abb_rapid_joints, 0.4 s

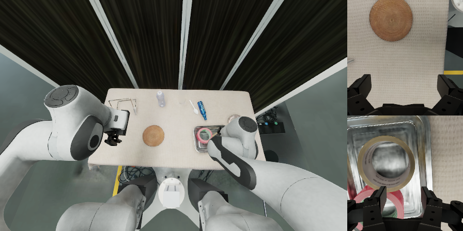R joints 3 -11 -6 -163 -1 151 43, 358 -263 107, -2 1 -100, -100 -1 2, 46. L joints 1 -41 1 -153 0 113 46, 333 260 306, 1 0 -100, -100 -1 -1, 85. Camera 205 2 864, 38 3 -93, 7 -100 0
T_ROB_R: MoveAbsJ [3.1,-11.2,-6.1,-162.8,-1.0,150.6,42.8], vmax, fine, tool0;
T_ROB_R: g_MoveTo 46.1;
T_ROB_L: MoveAbsJ [1.0,-40.8,0.9,-153.1,0.4,112.8,45.9], vmax, fine, tool0;
T_ROB_L: g_MoveTo 84.9;

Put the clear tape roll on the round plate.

T_ROB_R: MoveAbsJ [0.5,-14.4,-8.0,-165.4,-4.1,151.0,39.6], vmax, fine, tool0;
T_ROB_R: g_MoveTo 46.2;
